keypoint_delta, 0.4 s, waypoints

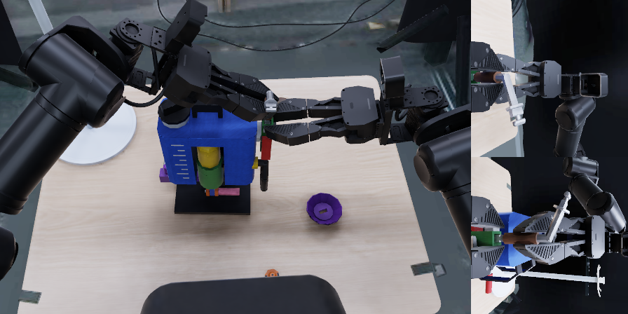R 63 660 487, -98 21 2, 2 0 100, 24. L 54 612 489, 87 49 -1, -2 0 -100, 15. Camera 906, 0 84 54, 100 0 0

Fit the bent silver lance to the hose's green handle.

R500500501501500478500500518 L500501500500500515500501485
